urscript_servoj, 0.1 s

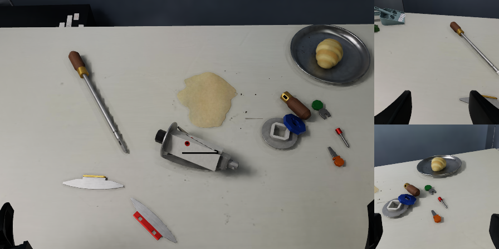R joints 1 1 0 11 22 -2, 176 -304 173, 96 -8 -28, -12 -98 -14, 100. L joints 15 13 -5 -3 22 1, 184 316 167, 90 10 -42, 12 -99 1, 56. Camera 66 22 640, 49 -1 -87, -1 -100 0
servoj([0.0255, 0.0138, -0.0004, 0.1973, 0.3879, -0.0366]) # right
rq_move(0) # right
servoj([0.2555, 0.2295, -0.0929, -0.0571, 0.3782, 0.0234]) # left
rq_move(113) # left

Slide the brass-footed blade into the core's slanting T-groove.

servoj([0.2093, 0.5378, -0.2343, -0.1016, 0.4554, -0.1589]) # left
rq_move(125) # left
